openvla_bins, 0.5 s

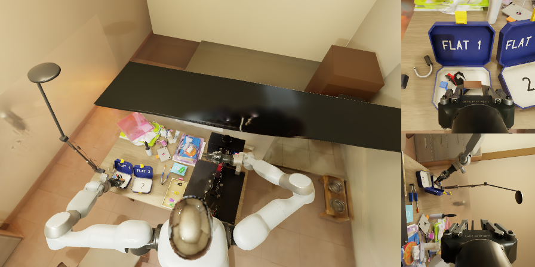R 23 142 1256, -98 -14 13, -1 -65 -76, 29. L -595 352 1458, 16 4 99, 95 26 -17, 42. Camera 1455, 1 -56 -83

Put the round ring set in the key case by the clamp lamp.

128 128 128 128 128 128 74 131 129 134 128 128 128 76
